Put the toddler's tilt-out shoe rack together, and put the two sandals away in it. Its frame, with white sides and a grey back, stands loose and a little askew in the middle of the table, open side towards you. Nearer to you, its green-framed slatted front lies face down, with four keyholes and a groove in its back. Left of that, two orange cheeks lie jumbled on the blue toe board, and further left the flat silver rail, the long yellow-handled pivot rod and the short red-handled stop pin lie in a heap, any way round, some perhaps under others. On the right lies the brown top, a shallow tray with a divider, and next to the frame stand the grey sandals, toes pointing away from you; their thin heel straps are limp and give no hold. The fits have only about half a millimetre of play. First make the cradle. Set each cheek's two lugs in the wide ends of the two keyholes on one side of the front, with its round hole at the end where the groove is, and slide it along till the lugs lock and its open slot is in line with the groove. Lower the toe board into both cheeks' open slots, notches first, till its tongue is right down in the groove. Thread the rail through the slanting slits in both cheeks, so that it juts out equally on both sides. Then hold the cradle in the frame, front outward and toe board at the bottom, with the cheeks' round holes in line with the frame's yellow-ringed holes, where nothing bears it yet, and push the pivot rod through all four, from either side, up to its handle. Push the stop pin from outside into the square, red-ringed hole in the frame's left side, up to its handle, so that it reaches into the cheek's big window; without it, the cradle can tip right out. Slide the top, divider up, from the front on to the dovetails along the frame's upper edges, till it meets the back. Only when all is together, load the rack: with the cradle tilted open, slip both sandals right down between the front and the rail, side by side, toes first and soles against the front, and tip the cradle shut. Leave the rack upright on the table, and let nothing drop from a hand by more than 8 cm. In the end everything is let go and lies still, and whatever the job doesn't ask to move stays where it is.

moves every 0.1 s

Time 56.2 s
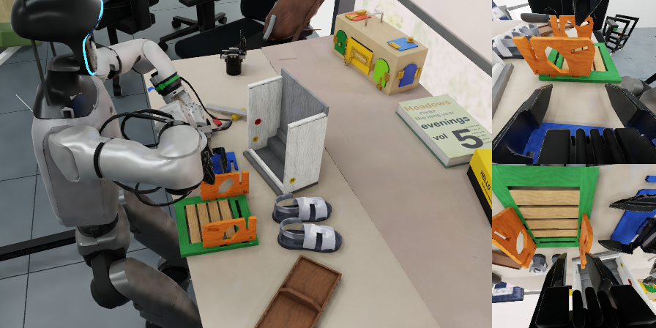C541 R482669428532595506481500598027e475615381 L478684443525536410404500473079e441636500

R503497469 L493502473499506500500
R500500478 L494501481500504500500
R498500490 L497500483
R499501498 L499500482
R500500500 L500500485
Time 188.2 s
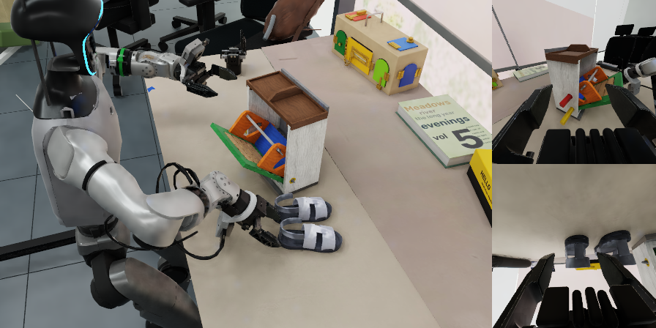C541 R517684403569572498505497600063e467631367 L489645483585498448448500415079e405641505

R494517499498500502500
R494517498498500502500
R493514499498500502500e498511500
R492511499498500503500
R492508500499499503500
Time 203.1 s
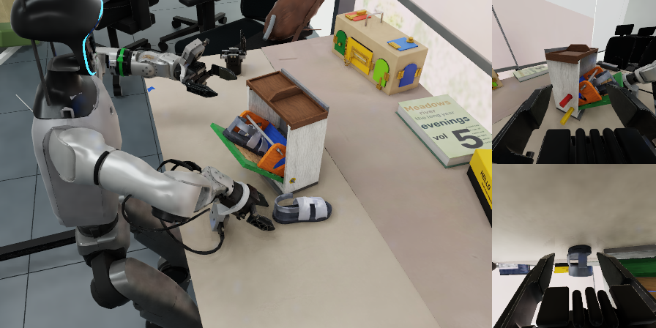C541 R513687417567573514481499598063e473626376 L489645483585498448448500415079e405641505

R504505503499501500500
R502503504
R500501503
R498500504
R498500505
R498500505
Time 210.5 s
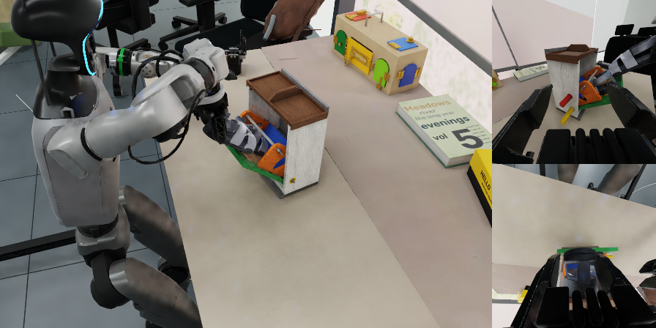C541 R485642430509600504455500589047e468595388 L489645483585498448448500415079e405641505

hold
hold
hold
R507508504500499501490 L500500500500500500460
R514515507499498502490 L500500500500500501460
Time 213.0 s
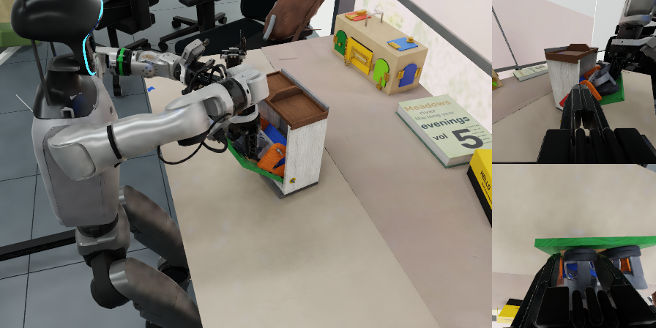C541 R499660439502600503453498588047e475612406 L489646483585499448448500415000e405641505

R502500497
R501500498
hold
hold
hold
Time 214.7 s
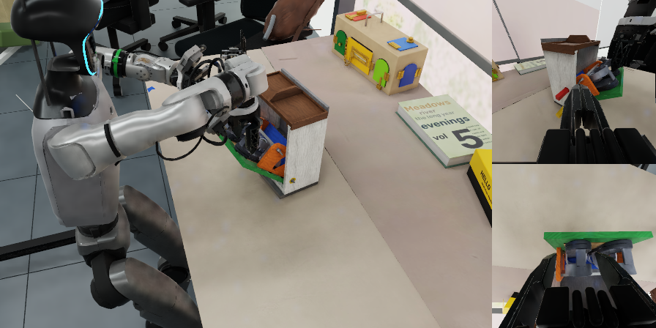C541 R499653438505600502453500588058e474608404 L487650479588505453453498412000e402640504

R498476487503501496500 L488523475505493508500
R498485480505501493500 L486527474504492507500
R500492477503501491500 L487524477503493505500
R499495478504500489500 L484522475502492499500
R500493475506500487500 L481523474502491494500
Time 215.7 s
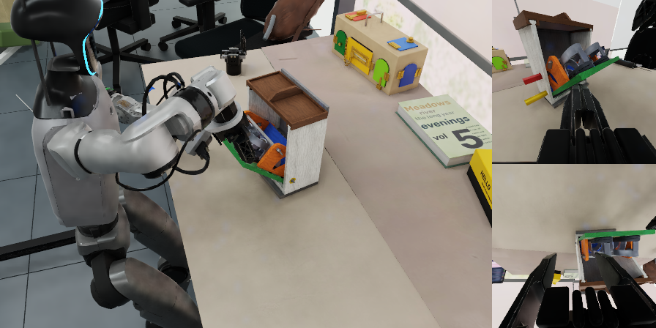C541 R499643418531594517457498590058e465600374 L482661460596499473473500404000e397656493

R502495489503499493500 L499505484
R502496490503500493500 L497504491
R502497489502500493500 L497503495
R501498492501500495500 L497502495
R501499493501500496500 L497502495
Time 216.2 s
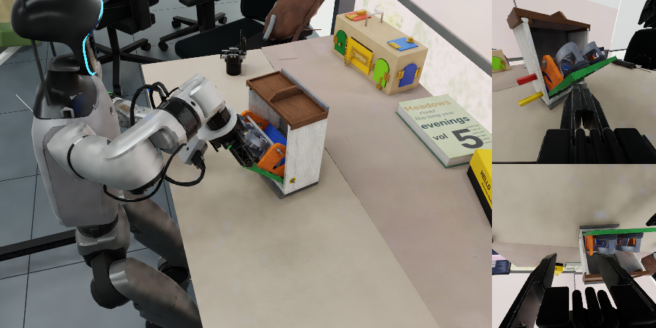C541 R499641413539590520457498590058e461601367 L482662458596499473473500404000e398658492

R502499493501500496500 L497502495
R502499492502500496500 L498501496
R502499492501500496500 L499500497
R502500495
R501501498
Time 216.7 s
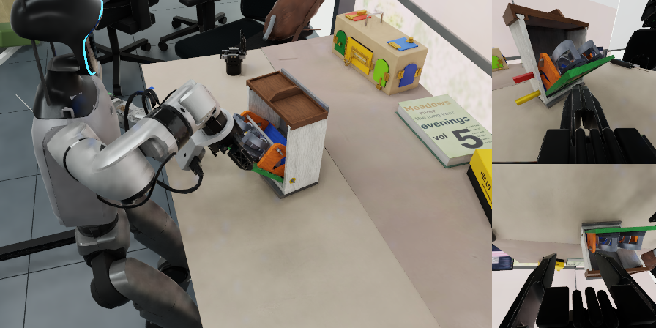C541 R499640411543587522457498590058e459602364 L482662457596499472472499404000e398658492

R502501499
R502501499
R502501499
R502501499
hold
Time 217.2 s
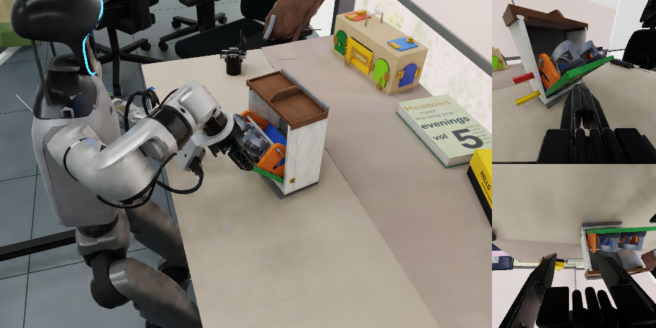C541 R499640411543587522457499590058e459602364 L482662457596499472472499404000e398658492

hold
hold
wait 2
L506492503
L512484507
L517479510
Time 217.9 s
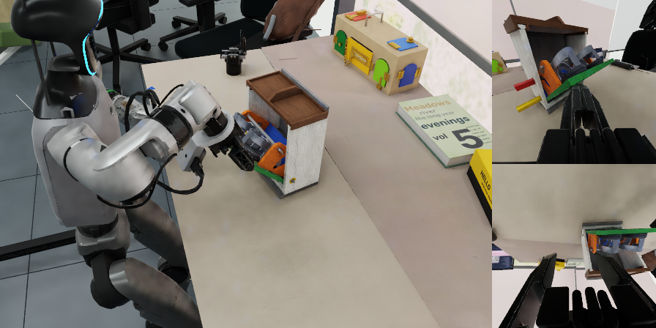C541 R499640410543587522457499590058e459602364 L483660457596499471471501404000e400658493

L518479512
L519480513
L520481514
L522483515
L522486516
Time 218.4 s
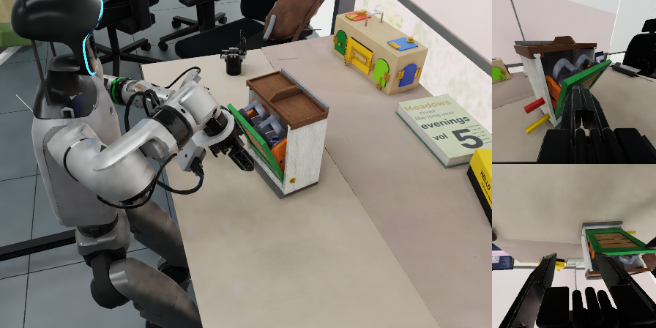C541 R499640410543587522457499590058e459602364 L493650461596498471471500404000e410656497

L516493513
L514495512
L514495512
L512495511
L511496511
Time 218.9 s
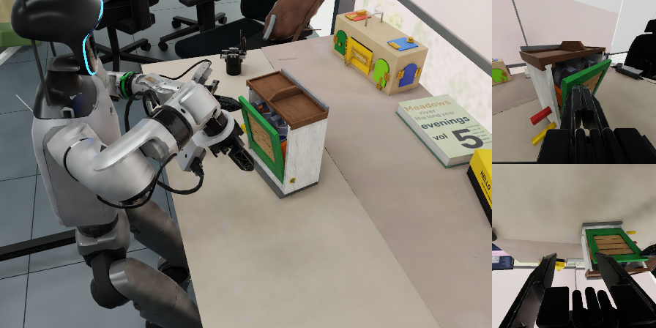C541 R499640410543587522457499590058e459602364 L498647464596499471471500404000e414655498

L510496510
L510496510
L507497508
L507497508
L508496508
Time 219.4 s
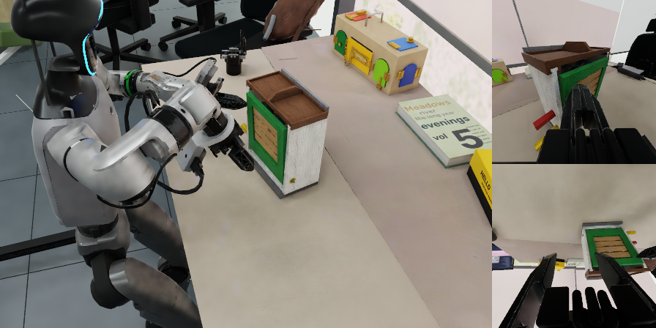C541 R499640410543587522457499590058e459602364 L500647466596500471471500404000e417654499

L509495509
L508495508
L505496507
L503496506
L503496505
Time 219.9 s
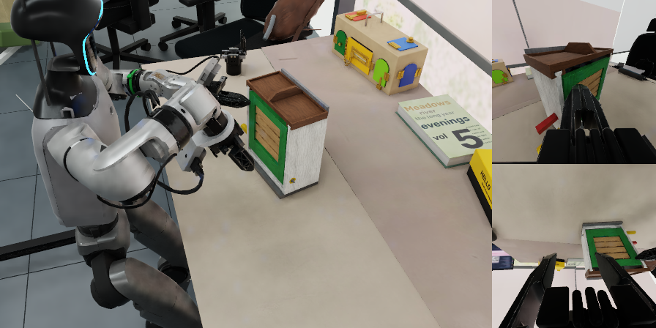C541 R499640410543587522457499590058e459602364 L502647467596500471471500404000e418654499

L502496505
L502497505
L502497504
L501498503
L501499501
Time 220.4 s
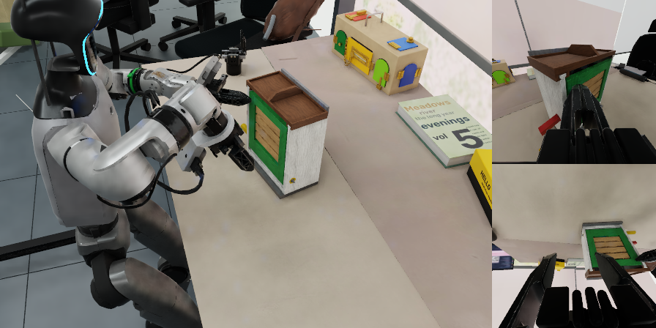C541 R499640410543587522457499590058e459602364 L503646468596499472472500404000e418653499

hold
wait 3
L486500502
L475500504
L470495504
L482491501
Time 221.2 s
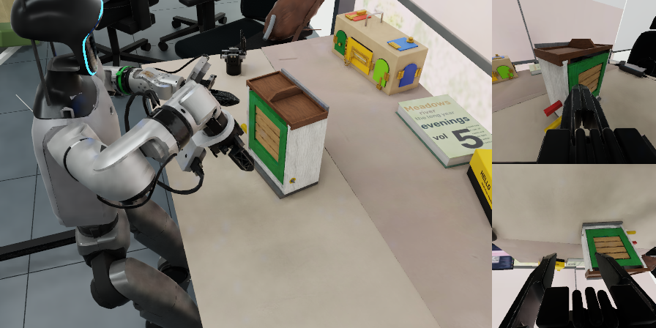C541 R499640410543587522457499590058e459602364 L495647470596501473473500404000e410652500

L485492501
L486494501
L485496501
L487495501
L489496501
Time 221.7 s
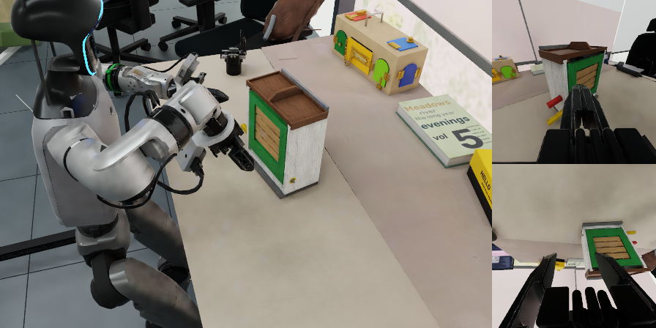C541 R499640410543587522457499590058e459602364 L490646471596500473473500404000e404650500

L491496501
L491497500
L491498500
L491498500
L494498500
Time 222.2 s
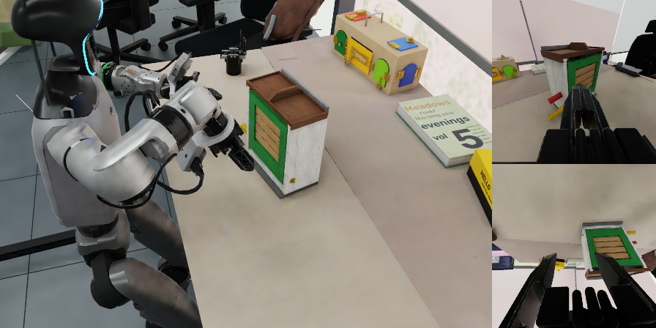C541 R499640410543587522457499590058e459602364 L486646472596500473473499404000e400648500

L497498499
hold
hold
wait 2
L499500500500500501540
L500500500500500501540
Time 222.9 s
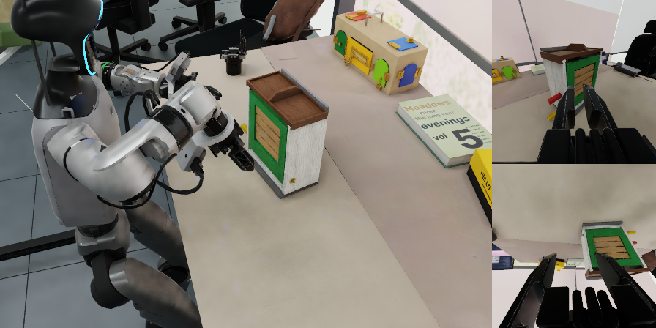C541 R499640410543587522457499590058e459602364 L485646471596499472472500404011e399648500

L500500500500500500540
L500501500500500500540
L500501500500500500536
L500501501500500501521
L500502501500500501506
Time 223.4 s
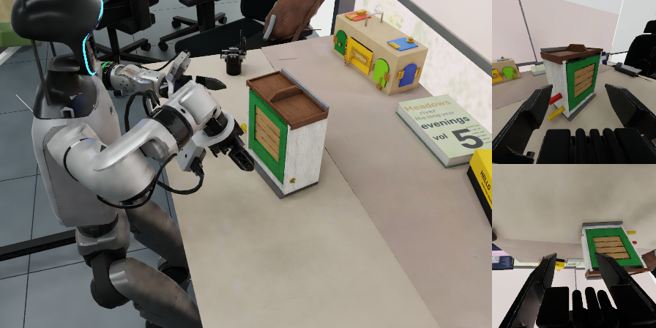C541 R499640410543587522457499590058e459602364 L485645471596499472472500404079e399647500

hold
hold
hold
hold
hold
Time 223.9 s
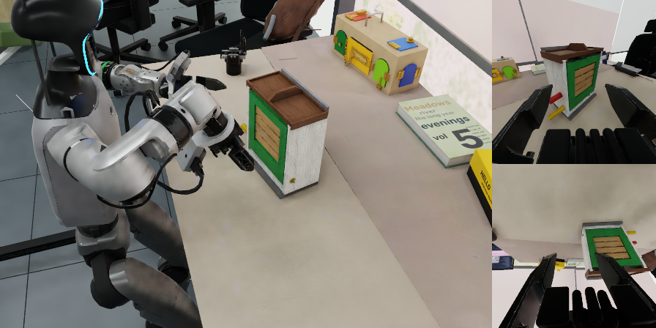C541 R499640410543587522457499590058e459602364 L485646472596500472472500404079e399647500

hold
hold
hold
hold
hold
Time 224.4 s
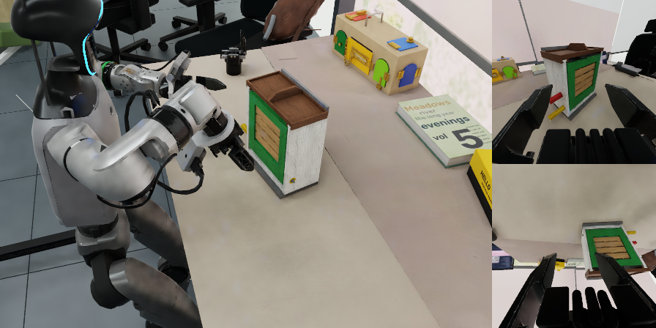C541 R499640410543587522457499590058e459602364 L485646472596500472472500404079e399647500

hold
hold
hold
hold
hold
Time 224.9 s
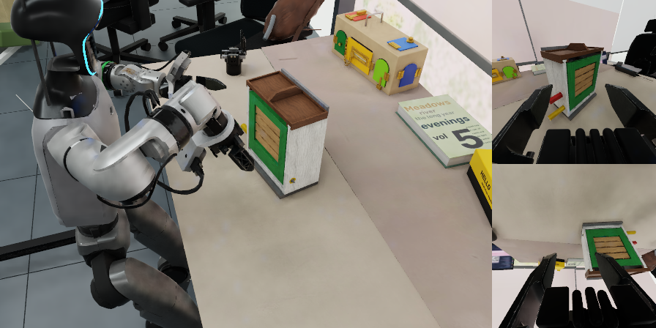C541 R499640410543587522457499590058e459602364 L485646472596500472472500404079e399647500

done
